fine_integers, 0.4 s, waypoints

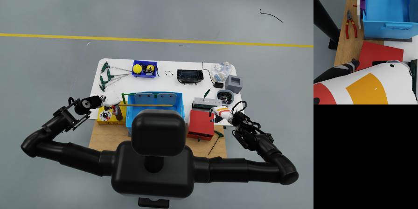R 340 -311 270, -6 60 -80, 99 11 0, 22, tips -40 129 184, -44 174 203, -47 126 145, -65 132 133, -87 137 128. L 360 259 306, 0 -2 -100, 68 -74 1, 14, tips 36 112 196, 39 162 208, 41 119 149, 61 124 139, 84 127 136. Camera -169 -10 1284, 50 2 -87, 6 -100 2
34001,-31094,26982,-17298,-19383,-5865,2197,-4041,12866,18414,-4387,17352,20251,-4654,12571,14499,-6498,13166,13280,-8737,13677,12836,35986,25901,30620,29108,11329,-190,1366,3641,11177,19618,3890,16224,20761,4122,11916,14924,6140,12395,13936,8420,12690,13645

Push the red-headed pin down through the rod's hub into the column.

33994,-31102,27005,-17291,-19380,-5858,2724,-4038,12910,18396,-4393,17305,20247,-4653,12571,14498,-6498,13166,13280,-8740,13677,12842,35878,26117,29959,29122,11371,-237,0,3640,11159,19620,3890,16229,20761,4122,11916,14924,6140,12395,13936,8421,12690,13647
